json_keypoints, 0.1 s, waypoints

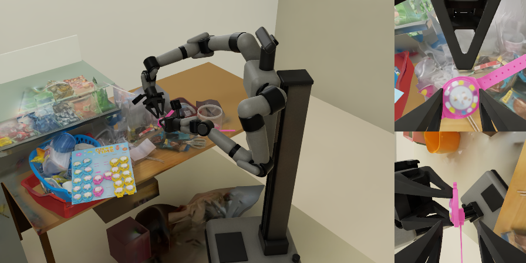R 426 -179 264, -29 69 -66, 54 -45 -71, 37. L 407 -141 247, 61 -74 -28, -79 -57 -24, 38. Camera 427 1519 1322, -9 -82 -56, -99 11 0
{"right": {"points": [460.8, -262.1, 343.1, 410.3, -166.3, 284.0, 441.0, -192.2, 243.4]}, "left": {"points": [333.1, -52.6, 281.3, 384.1, -157.3, 240.3, 429.6, -124.6, 254.2]}}

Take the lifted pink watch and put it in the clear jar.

{"right": {"points": [456.3, -249.4, 338.3, 405.8, -153.7, 278.9, 437.4, -180.1, 237.9]}, "left": {"points": [334.0, -52.6, 282.1, 388.8, -154.4, 242.1, 426.0, -127.8, 253.3]}}
